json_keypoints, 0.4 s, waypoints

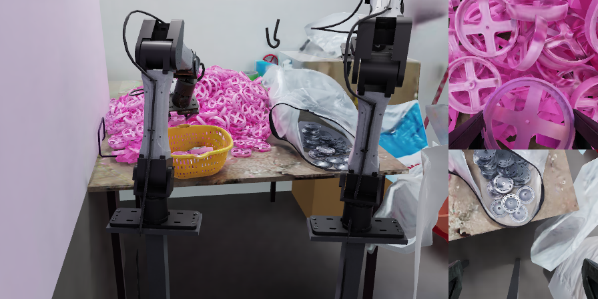R 274 -280 306, 44 -1 -90, -1 -100 1, 98. L 464 256 105, 50 29 -81, 48 -88 -2, 65. Camera -869 18 554, 92 6 -38, 6 -100 1
{"right": {"points": [221.2, -278.7, 414.0, 275.1, -221.0, 306.1, 273.5, -339.0, 306.7]}, "left": {"points": [404.2, 220.4, 202.3, 484.8, 218.3, 103.7, 444.1, 293.1, 105.6]}}

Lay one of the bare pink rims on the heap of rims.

{"right": {"points": [221.1, -278.7, 414.1, 275.1, -220.9, 306.2, 273.6, -339.0, 306.8]}, "left": {"points": [411.7, 226.2, 176.2, 497.7, 230.0, 83.4, 457.6, 300.0, 84.2]}}
